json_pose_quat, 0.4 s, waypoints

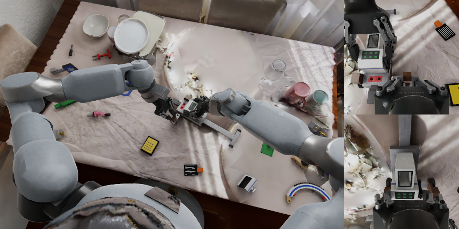R 467 96 79, 3 56 -83, -100 6 0, 66. L 393 133 71, -1 -48 -88, -100 7 -3, 20. Camera 100 -12 1011, 31 16 -94, 46 -89 0
{"right": {"position": [0.467, 0.096, 0.079], "rotation": [0.214, -0.654, 0.697, 0.202], "gripper": 0.066}, "left": {"position": [0.393, 0.133, 0.071], "rotation": [0.172, 0.657, -0.712, 0.180], "gripper": 0.020}}

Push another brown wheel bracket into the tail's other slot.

{"right": {"rotation": [0.215, -0.654, 0.697, 0.203], "gripper": 0.024}, "left": {"position": [0.401, 0.134, 0.069], "rotation": [0.170, 0.657, -0.712, 0.179], "gripper": 0.000}}
